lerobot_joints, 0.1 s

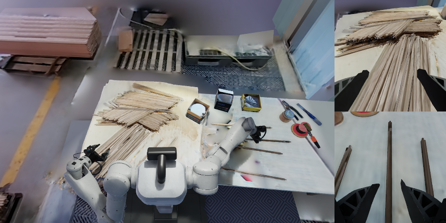R joints -55 -67 130 -51 33 31 -60, 372 -708 45, -4 -67 -74, -100 6 0, 41. L joints 123 -79 -151 -120 1 29 -82, 257 400 157, 74 -32 -58, -39 -92 2, 82. Camera -192 -32 1361, 51 1 -86, 0 -100 -1
{"right_j1.pos": -55.1, "right_j2.pos": -67.1, "right_j3.pos": 129.5, "right_j4.pos": -50.9, "right_j5.pos": 32.7, "right_j6.pos": 30.5, "right_j7.pos": -60.0, "right_grip.pos": 50, "left_j1.pos": 123.5, "left_j2.pos": -79.3, "left_j3.pos": -151.5, "left_j4.pos": -119.9, "left_j5.pos": 1.0, "left_j6.pos": 29.1, "left_j7.pos": -81.8, "left_grip.pos": 100}

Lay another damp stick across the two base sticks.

{"right_j1.pos": -54.6, "right_j2.pos": -66.1, "right_j3.pos": 129.1, "right_j4.pos": -47.4, "right_j5.pos": 32.4, "right_j6.pos": 28.5, "right_j7.pos": -58.3, "right_grip.pos": 51, "left_j1.pos": 123.5, "left_j2.pos": -79.3, "left_j3.pos": -151.5, "left_j4.pos": -119.9, "left_j5.pos": 1.0, "left_j6.pos": 29.1, "left_j7.pos": -81.8, "left_grip.pos": 100}
